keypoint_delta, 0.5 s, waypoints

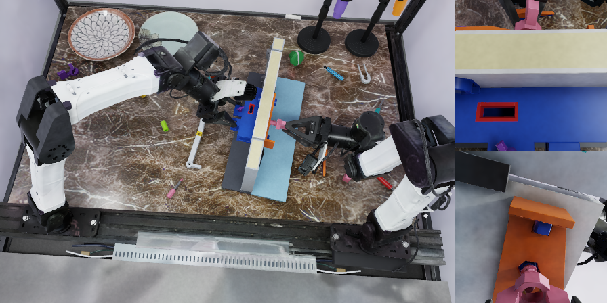R 170 780 394, -98 0 20, -6 -97 -26, 47. L 32 762 422, 69 71 -15, -21 0 -98, 59. Camera 926, 2 92 39, 100 -2 0

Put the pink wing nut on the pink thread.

R497502503499489497500511502 L500500500502500512497500489
